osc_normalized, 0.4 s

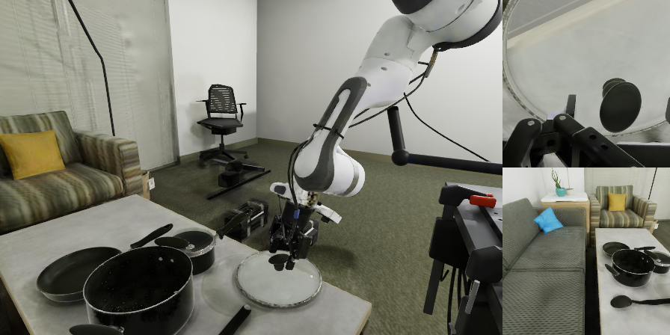R 527 -133 57, 19 28 -94, -80 60 2, 83. Camera 291 480 516, 45 -85 -29, -88 -47 0

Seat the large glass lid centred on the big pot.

[0.000, 0.001, -0.003, 0.001, 0.002, -0.003, 0.49]
